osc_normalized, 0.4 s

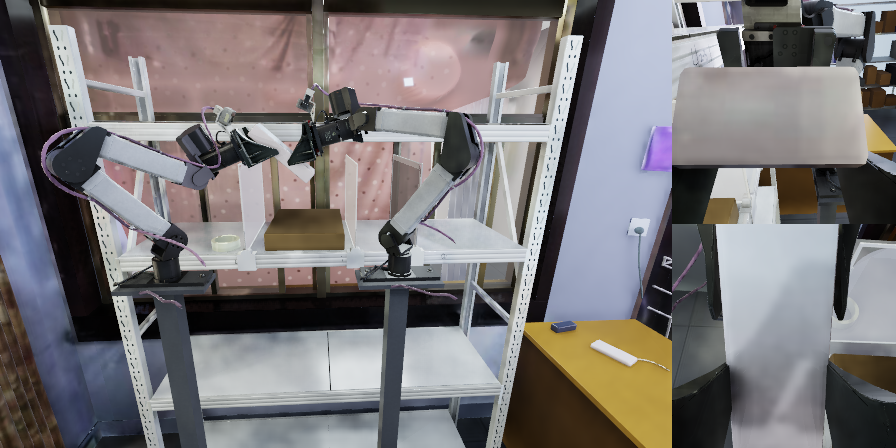R 115 -19 328, 0 97 -26, 100 1 6, 62. L 114 27 354, -2 -92 39, -100 0 -6, 85. Camera -778 -92 405, 96 -5 -29, -6 -100 0

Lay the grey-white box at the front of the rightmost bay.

[0.005, 0.000, -0.006, 0.000, 0.000, 0.000, 0.51, 0.014, 0.073, -0.023, -0.014, -0.019, 0.059, -1.00]
